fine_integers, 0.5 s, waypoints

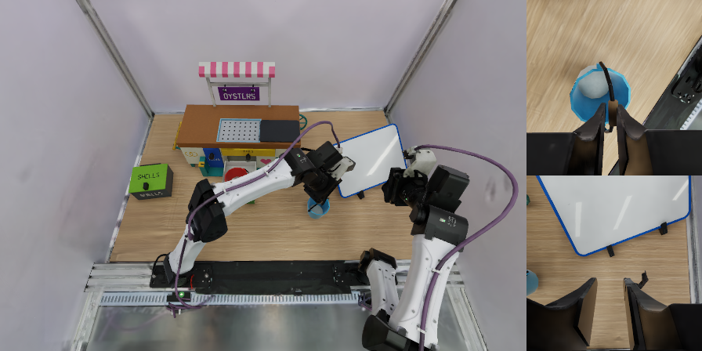R 207 -351 234, 82 -1 -57, -1 -100 1, 31. L 208 -167 149, 6 -54 -84, -83 -50 26, 9. Camera -116 13 863, 51 2 -86, -1 -100 -2
20707,-35107,23413,27744,5,14485,3056,20802,-16671,14940,23360,-12178,4372,948

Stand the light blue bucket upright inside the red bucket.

20709,-35104,23403,27759,15,14477,3107,20937,-17003,15252,23298,-12077,4390,0
